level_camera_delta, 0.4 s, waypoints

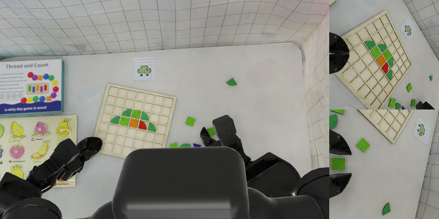R 142 1222 144, -21 82 53, 93 0 37, 33. L -202 1223 103, 54 70 47, 65 0 -76, 0. Camera 1264, 0 99 17, 100 0 0

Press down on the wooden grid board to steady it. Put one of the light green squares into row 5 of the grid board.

R500519500500500500499 L500516499500500500500
